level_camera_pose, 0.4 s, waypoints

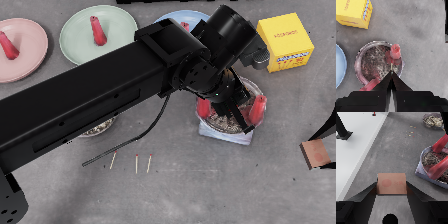R 230 579 217, -76 63 -15, -21 -1 98, 48. L 90 550 311, 44 87 21, 41 2 -91, 1. Camera 705, -5 88 46, 100 6 0
R557645304424563485479499598048 L522637328544587521541502409001

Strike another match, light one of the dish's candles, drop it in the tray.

R558645304425565484479500598041 L523639327545587519540500408000
